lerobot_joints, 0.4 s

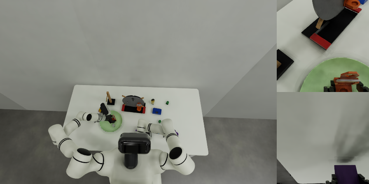R joints 57 120 -159 -53 41 107 -16, 242 -313 51, -1 -80 -60, 100 -3 2, 46. L joints -34 -80 139 74 -91 -36 43, 376 177 53, 25 -43 -87, -86 -50 0, 46. Camera -86 -41 1330, 49 0 -87, -2 -100 -1
{"right_j1.pos": 57.3, "right_j2.pos": 119.9, "right_j3.pos": -159.1, "right_j4.pos": -53.2, "right_j5.pos": 41.1, "right_j6.pos": 107.4, "right_j7.pos": -15.7, "right_grip.pos": 77, "left_j1.pos": -34.0, "left_j2.pos": -79.6, "left_j3.pos": 139.5, "left_j4.pos": 73.8, "left_j5.pos": -90.8, "left_j6.pos": -35.8, "left_j7.pos": 42.9, "left_grip.pos": 76}

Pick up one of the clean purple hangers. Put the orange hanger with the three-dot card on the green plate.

{"right_j1.pos": 58.5, "right_j2.pos": 123.7, "right_j3.pos": -160.2, "right_j4.pos": -46.6, "right_j5.pos": 40.6, "right_j6.pos": 106.2, "right_j7.pos": -17.6, "right_grip.pos": 0, "left_j1.pos": -33.6, "left_j2.pos": -81.4, "left_j3.pos": 139.4, "left_j4.pos": 71.6, "left_j5.pos": -91.2, "left_j6.pos": -35.3, "left_j7.pos": 44.8, "left_grip.pos": 1}
